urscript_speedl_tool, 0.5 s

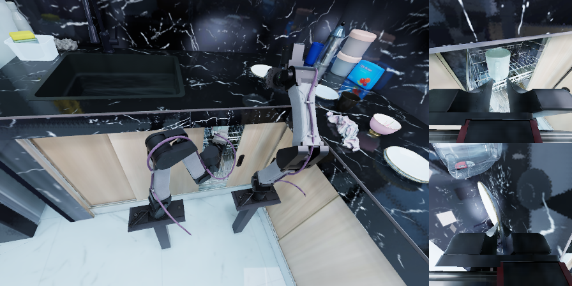R 268 334 730, 14 48 86, -13 87 -47, 7. L 93 603 616, 17 -16 97, 99 1 -17, 33. Camera 416, 8 72 69, 99 -11 0

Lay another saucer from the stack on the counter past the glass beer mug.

speedl(in_tool([0.032, -0.006, 0.074, -0.01, -0.23, -0.15]), a=5) # right
rq_move(255) # right
speedl(in_tool([0.000, 0.000, 0.000, 0.00, 0.00, 0.00]), a=5) # left
rq_move(155) # left
